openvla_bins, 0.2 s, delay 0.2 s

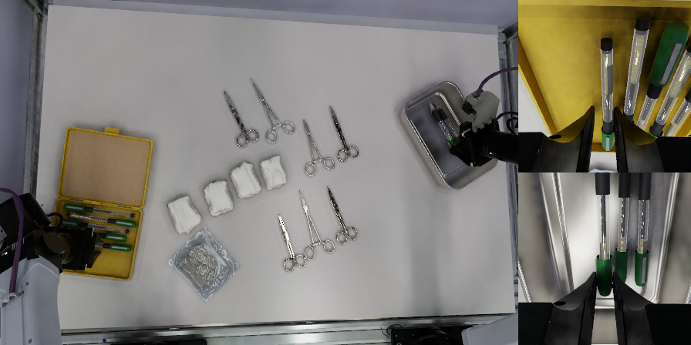R 469 -60 884, -32 -29 90, 86 -48 15, 15. L -348 157 783, -21 12 97, 13 -98 15, 17. Camera 850, 13 -10 -99

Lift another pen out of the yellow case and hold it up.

128 128 127 128 128 128 0 128 128 128 128 128 128 52
